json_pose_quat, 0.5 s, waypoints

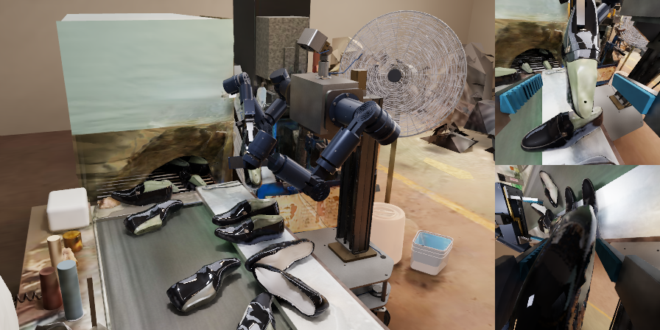R 338 26 295, 16 66 -74, -18 -71 -68, 53. L 391 177 266, -32 -88 -34, -95 32 7, 92. Camera 948 1678 836, -32 -88 -34, -94 34 0
{"right": {"position": [0.338, 0.026, 0.295], "rotation": [0.361, -0.925, 0.114, -0.040], "gripper": 0.053}, "left": {"position": [0.391, 0.177, 0.266], "rotation": [0.482, 0.494, -0.653, 0.313], "gripper": 0.092}}

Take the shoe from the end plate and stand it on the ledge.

{"right": {"position": [0.340, 0.024, 0.295], "rotation": [0.361, -0.924, 0.116, -0.042], "gripper": 0.012}, "left": {"position": [0.384, 0.163, 0.264], "rotation": [0.472, 0.491, -0.660, 0.316]}}
